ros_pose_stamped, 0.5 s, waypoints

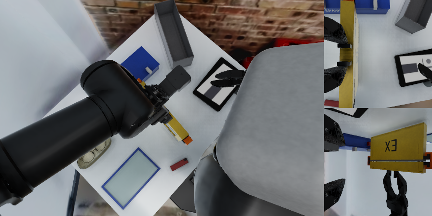R 214 -215 131, 70 71 0, 0 0 100, 68. L 271 9 181, -3 -25 -97, -99 11 1, 44. Camera 183 100 854, 13 -14 -98, -72 -69 0
right_pose: {position: {x: 0.2139, y: -0.2153, z: 0.1312}, orientation: {x: 0.269, y: 0.654, z: 0.653, w: 0.270}}
right_gripper: {position: 0.0682}
left_pose: {position: {x: 0.2710, y: 0.0086, z: 0.1814}, orientation: {x: 0.661, y: -0.739, z: 0.083, w: 0.097}}
left_gripper: {position: 0.0439}

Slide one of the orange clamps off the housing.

right_pose: {position: {x: 0.2139, y: -0.2154, z: 0.1312}, orientation: {x: 0.269, y: 0.654, z: 0.653, w: 0.270}}
right_gripper: {position: 0.0679}
left_pose: {position: {x: 0.2762, y: 0.0046, z: 0.1849}, orientation: {x: 0.507, y: -0.852, z: 0.065, w: 0.112}}
left_gripper: {position: 0.0000}
